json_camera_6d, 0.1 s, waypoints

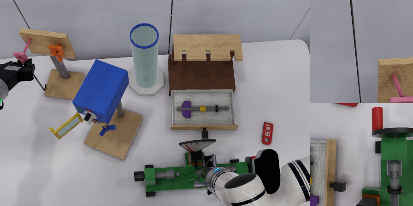R 127 170 825, -4 7 100, 11 99 -6, 15. L -318 -97 815, 11 -49 86, 99 13 -5, 14. Camera 914, 0 -39 -92
{"right": {"position": [0.127, 0.170, 0.825], "rotation": [0.993, -0.105, 0.050, 0.108, 0.992, -0.063], "gripper": 0.015}, "left": {"position": [-0.318, -0.097, 0.815], "rotation": [0.091, -0.861, -0.501, 0.990, 0.134, -0.051], "gripper": 0.014}}

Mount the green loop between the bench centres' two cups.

{"right": {"position": [0.106, 0.170, 0.826], "rotation": [0.994, -0.099, 0.056, 0.102, 0.993, -0.062], "gripper": 0.000}, "left": {"position": [-0.311, -0.114, 0.826], "rotation": [0.089, -0.859, -0.503, 0.989, 0.136, -0.057], "gripper": 0.000}}
